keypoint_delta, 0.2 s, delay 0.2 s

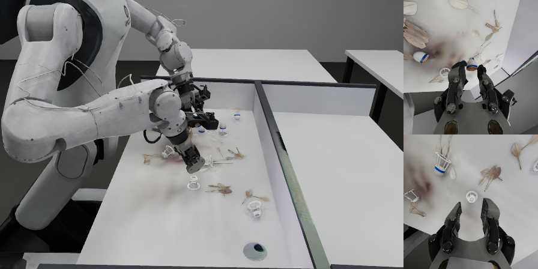R -24 571 860, 33 92 20, 52 0 -85, 45. L -14 548 1089, 32 85 -41, 79 -48 -38, 24. Camera 653, 0 48 88, 100 0 0

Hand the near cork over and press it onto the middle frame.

R518484510475490523464513530 L469495516517482497562467483
